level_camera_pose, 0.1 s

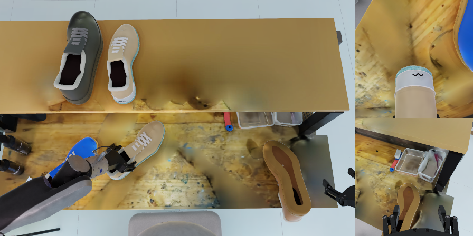R 425 844 103, -31 58 75, 93 0 38, 69. L -165 1014 196, 37 87 34, -69 1 73, 65. Camera 1118, 0 95 31, 100 0 0
R606711276469558575593500538069 L459753299537587534431501573065

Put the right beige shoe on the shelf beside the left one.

L459753299536587534431500573024
